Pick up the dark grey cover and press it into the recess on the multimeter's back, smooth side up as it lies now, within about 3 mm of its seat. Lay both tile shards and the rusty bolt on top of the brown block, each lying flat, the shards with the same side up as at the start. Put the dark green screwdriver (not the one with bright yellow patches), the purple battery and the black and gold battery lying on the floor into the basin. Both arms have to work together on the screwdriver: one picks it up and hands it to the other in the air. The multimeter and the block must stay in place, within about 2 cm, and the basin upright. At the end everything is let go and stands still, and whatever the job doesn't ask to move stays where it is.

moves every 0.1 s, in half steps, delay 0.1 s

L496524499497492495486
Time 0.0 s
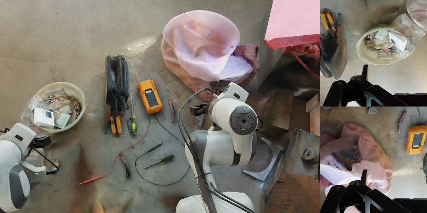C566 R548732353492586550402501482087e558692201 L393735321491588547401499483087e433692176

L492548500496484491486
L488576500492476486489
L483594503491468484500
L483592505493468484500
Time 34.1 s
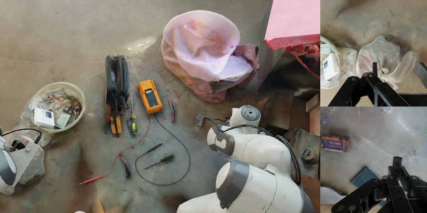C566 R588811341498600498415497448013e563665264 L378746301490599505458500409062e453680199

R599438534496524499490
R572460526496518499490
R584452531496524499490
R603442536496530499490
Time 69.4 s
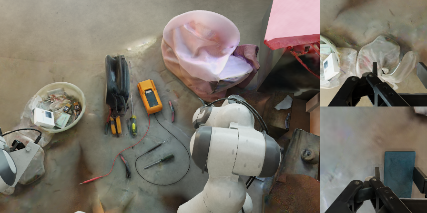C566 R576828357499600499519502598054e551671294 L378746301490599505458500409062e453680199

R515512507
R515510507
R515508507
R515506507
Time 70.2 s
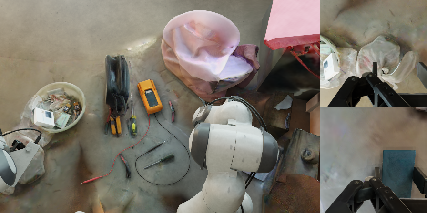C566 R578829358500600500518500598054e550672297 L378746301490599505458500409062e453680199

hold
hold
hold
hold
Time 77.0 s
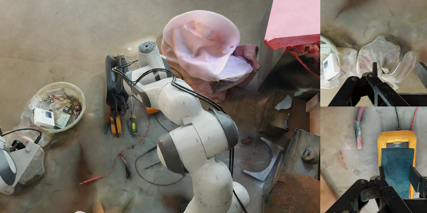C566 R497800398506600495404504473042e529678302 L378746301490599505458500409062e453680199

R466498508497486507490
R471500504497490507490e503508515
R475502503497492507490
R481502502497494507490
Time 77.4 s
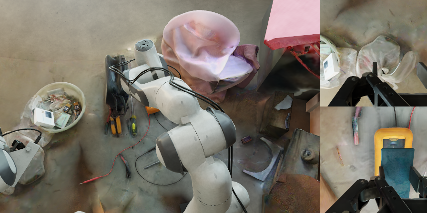C566 R494799399505600495405503469042e528678303 L378746301490599505458500409062e453680199

R487502504497494507490
R489502502499494506490
R487502502499494506490
R489500502499496506490
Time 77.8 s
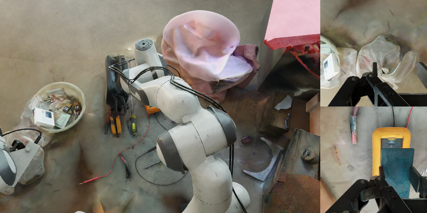C566 R494799399504600494405502468042e529679304 L378746301490599505458500409062e453680199

R491500502
R494500501
R496502499
R496502499
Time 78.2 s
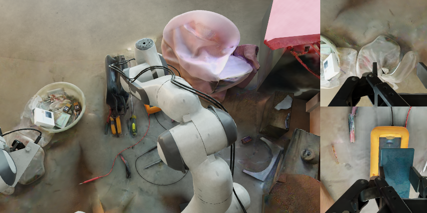C566 R493799399503600494406500467042e529679305 L378746301490599505458500409062e453680199

hold
hold
hold
hold
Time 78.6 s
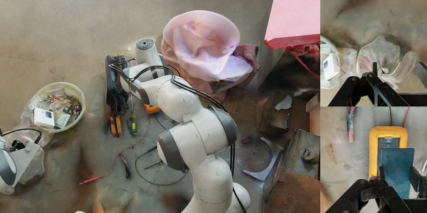C566 R493800399502600493406500467042e529679305 L378746301490599505458500409062e453680199

R502520498
R505542497
R507560493
R508568491
R510564490
R508552489
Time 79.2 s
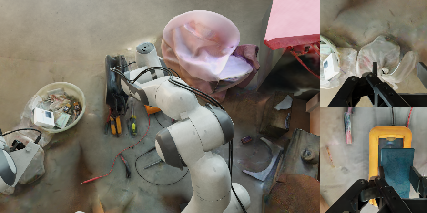C566 R493808399502600493405500467042e528681308 L378746301490599505458500409062e453680199

R506540491
R506530491
R504524491
R504516491
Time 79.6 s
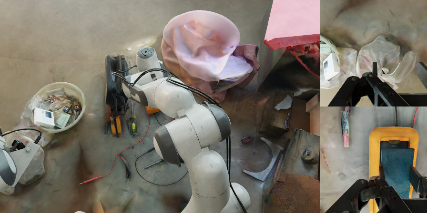C566 R493814399503600493405500467042e527683310 L378746301490599505458500409062e453680199

R504514491
R504512491
R504512491
R504512491
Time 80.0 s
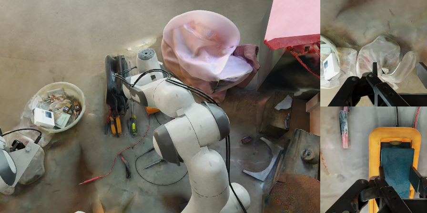C566 R494816399503600493405500467042e526684311 L378746301490599505458500409062e453680199

R504510491
R504510491
R504508491
R503508493
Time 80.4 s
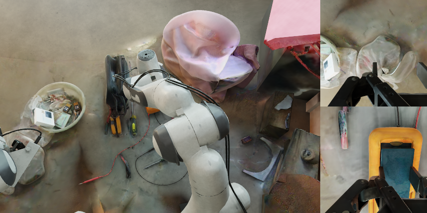C566 R494817399503600493405500467042e526685311 L378746301490599505458500409062e453680199

R503506493
R503504493
R504504491
R504504491
R504502491
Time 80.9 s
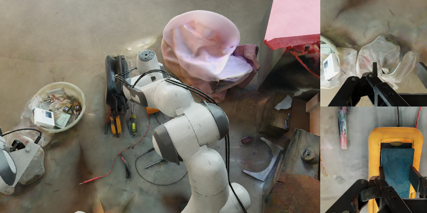C566 R493817399502600494405500467042e526685311 L378746301490599505458500409062e453680199

R506502491
R506502489
R506502489
R504502491
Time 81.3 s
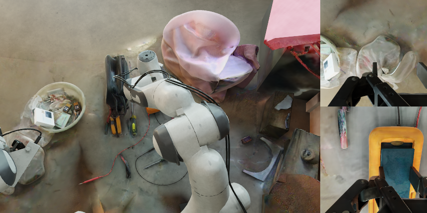C566 R494817398502600494405500467042e526684311 L378746301490599505458500409062e453680199

R501502494
hold
hold
hold
R498500500500500500514
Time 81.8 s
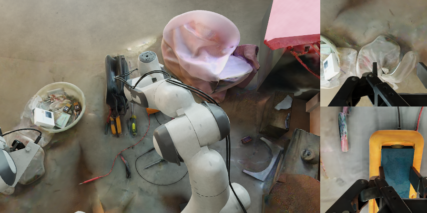C566 R494818398502600494405500467042e526684311 L378746301490599505458500409062e453680199

R498500500500500500511
R498498500500500500511
R500496502
R497480514
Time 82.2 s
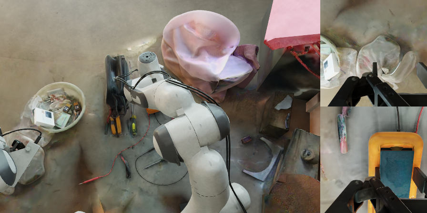C566 R494818397502600493406500467053e526684310 L378746301490599505458500409062e453680199

R496466520
R496464520
R497466518
R500472512
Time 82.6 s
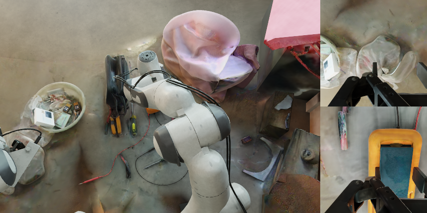C566 R493816398501600495406500467053e527684310 L378746301490599505458500409062e453680199

R500480508
R502484509498502498467
R502486509498502498467
R502488509498502498470
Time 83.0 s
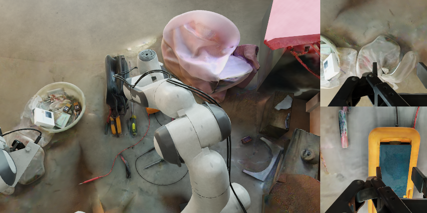C566 R493815399501600494406500467040e527683310 L378746301490599505458500409062e453680199

R502492509498502498479
R503500507498502498489
R504508503
R502514502
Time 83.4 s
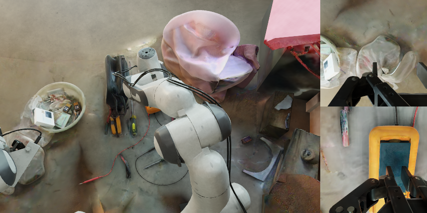C566 R493813399502600494405499467019e527683310 L378746301490599505458500409062e453680199

R502518502
R502522502
R502522502
R501524504
R501522504
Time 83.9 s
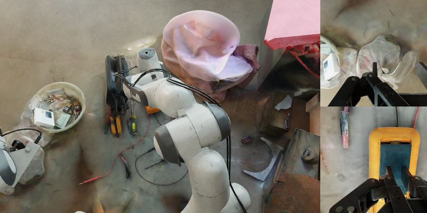C566 R494815398502600493405500467019e527684310 L378746301490599505458500409062e453680199

R501524506
R499526506
R498530508
R498534508
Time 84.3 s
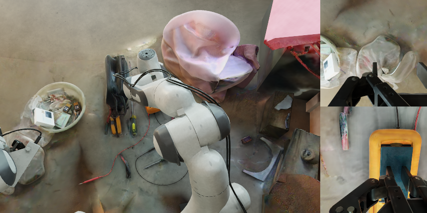C566 R494816398503600492405500467019e526684311 L378746301490599505458500409062e453680199

R498532510
R498534510
R498536508
R496538509
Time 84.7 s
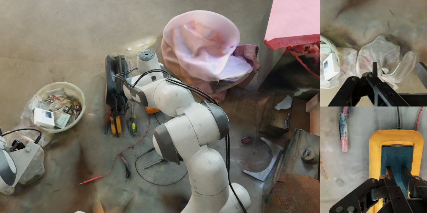C566 R494818398503600492405500467019e526685311 L378746301490599505458500409062e453680199

R496538509
R496538509
R496538509
R496538509
R496538509
R496538509
R496538509
R496538509
R496538509
R496538509
R497542507
R497546507
R497550507
R497554507
R497556507
R497560507
R497560507
R497562507
R497562507
R497562507
R497560507
R497560507
R497560507
R497562507
R497560507
R497560507
R497536507
R497510507
R513478494504508503540
R528446481504514503540
R550450461501524504540
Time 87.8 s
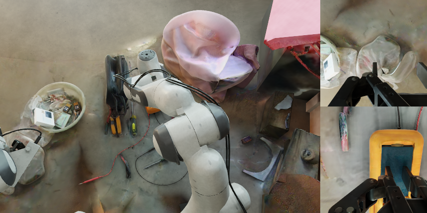C566 R495816398502600492405500469031e527683310 L378746301490599505458500409062e453680199

R569460438499532504540
R578480424497536504531
R585494421500536502523
R586498425504536501513
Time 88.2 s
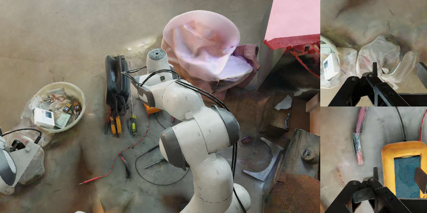C566 R505811391500600490401498483067e532678304 L378746301490599505458500409062e453680199

R582498433508536500500
R585492439513538498500
R586488444517536495500
R585486449518534493500
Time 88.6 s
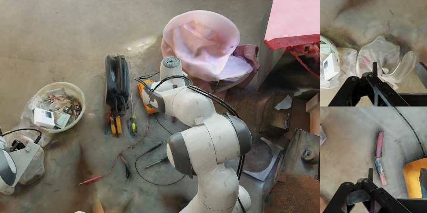C566 R518811384499600493400499501071e537673297 L378746301490599505458500409062e453680199

R589486452520534494500
R590488454520534494500
R590492458519532496500
R589496460517530495500
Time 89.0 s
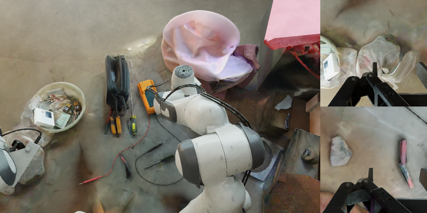C566 R531810379502600500402502517071e543669290 L378746301490599505458500409062e453680199

R580498465517528497500
R571498471517526497500
R558498477515522499500
R540498481513516498500
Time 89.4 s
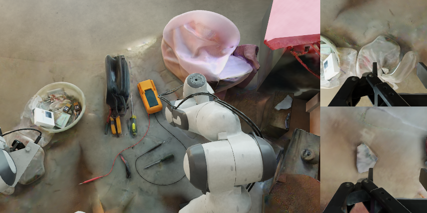C566 R543810375504600505405502530071e547667285 L378746301490599505458500409062e453680199

R531498486510514500500
R527498489510512500500
R526500491508510500500
R524500490508508500500
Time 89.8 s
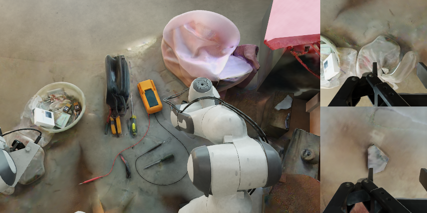C566 R547810373504600507407501536071e549667283 L378746301490599505458500409062e453680199

R524500492508508500500
R522500492508508500500
R522498492508508500500
R518498493508506500500
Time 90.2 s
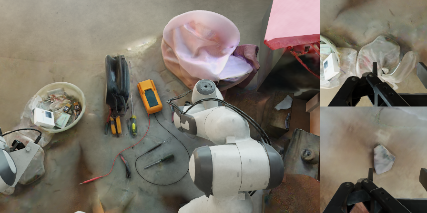C566 R550810372504600508408501539071e550667283 L378746301490599505458500409062e453680199

R511498494508504500500
R507498495506502499500
R503498496506502499500
R502498498506500499500
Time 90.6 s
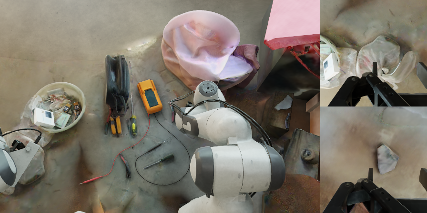C566 R551810372504600509409500541071e550666282 L378746301490599505458500409062e453680199

R502498498506500499500
R503498496
hold
hold
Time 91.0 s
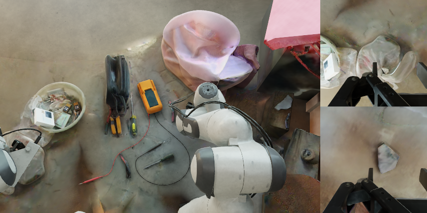C566 R552810372505599511409500541071e551666281 L378746301490599505458500409062e453680199

hold
hold
hold
hold
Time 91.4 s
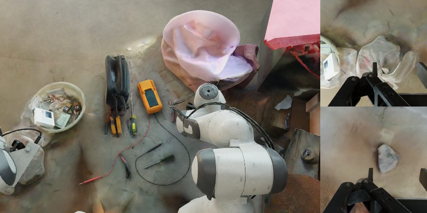C566 R552810371505599512409499541071e551666282 L378746301490599505458500409062e453680199

hold
R501524504498498500500
R503544507498494498500
R504566509498492500500
R506576509498490500500
R506576511498490500500
R502560511498492500500
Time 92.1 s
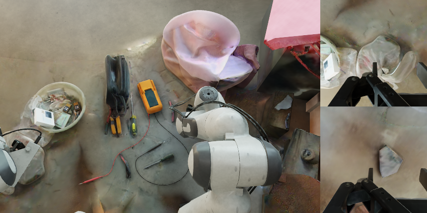C566 R553817372504599512408499538071e548668287 L378746301490599505458500409062e453680199

R502550513498494500500
R501542515
R503536517
R503534517
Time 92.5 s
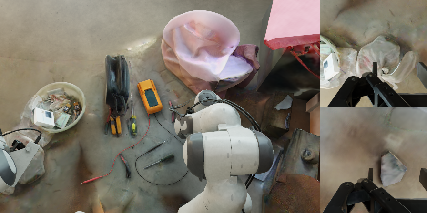C566 R553823371504599512407500537071e546670293 L378746301490599505458500409062e453680199

R501534516
R501532516
R501532516
R501526516
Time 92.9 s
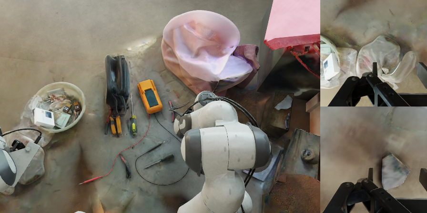C566 R553826372505599512407500537071e545672297 L378746301490599505458500409062e453680199

R501522515
R499518514
R500516512
R498514512
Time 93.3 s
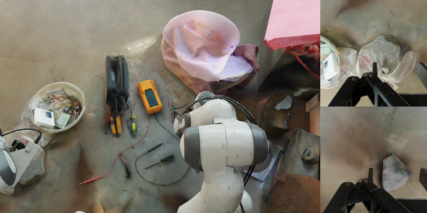C566 R553827372505599512407500537071e545673298 L378746301490599505458500409062e453680199

R498514512
R498514512
R498512512
R500512510
R500510508
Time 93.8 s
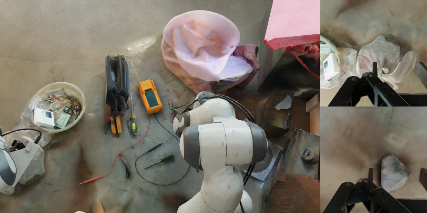C566 R553828373504599512407500536071e545673300 L378746301490599505458500409062e453680199

R501506504
hold
hold
R498496498
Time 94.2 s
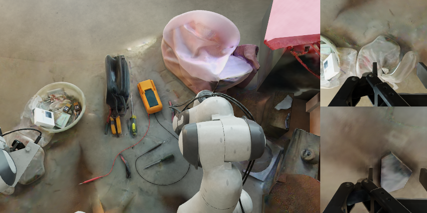C566 R553829374504599511407500536071e544674301 L378746301490599505458500409062e453680199

R498496498
R498496498
R498496498
R498496498
R498496498
R498496498
R498496498
R498496498
R498496498
R499498496
R499498496
R499500494
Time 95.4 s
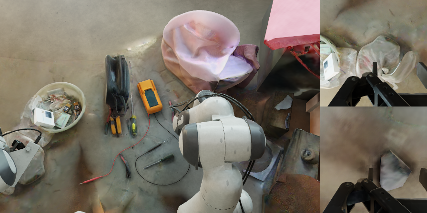C566 R553829374504599512407500536071e544674301 L378746301490599505458500409062e453680199

R499500496
R501500496
hold
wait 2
R500500500500498500460
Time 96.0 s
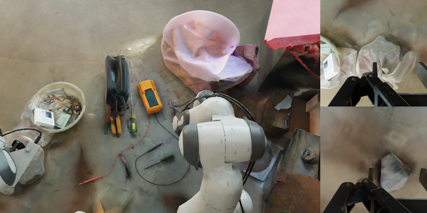C566 R553829374504599512407500536071e544674301 L378746301490599505458500409062e453680199

R500500500500498500460
R500500500500498500463
R500500500500498500473
R500500500500498500483
